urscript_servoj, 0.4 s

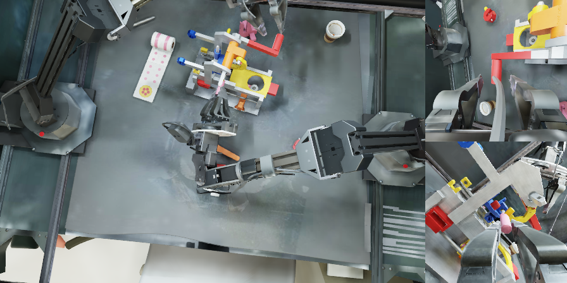R joints 15 52 -20 -85 109 67, 78 23 139, 99 -5 11, -12 -55 83, 11. L joints 36 43 -51 -40 84 -39, 219 -85 203, -41 -53 -74, 15 76 -63, 37. Camera -196 22 919, 19 1 -98, 9 -100 1
servoj([0.2589, 0.9162, -0.3450, -1.4831, 1.9015, 1.1755]) # right
rq_move(207) # right
servoj([0.6356, 0.7536, -0.8846, -0.7019, 1.4672, -0.6729]) # left
rq_move(94) # left

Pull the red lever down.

servoj([0.2452, 0.9075, -0.3227, -1.4869, 1.8886, 1.1887]) # right
rq_move(227) # right
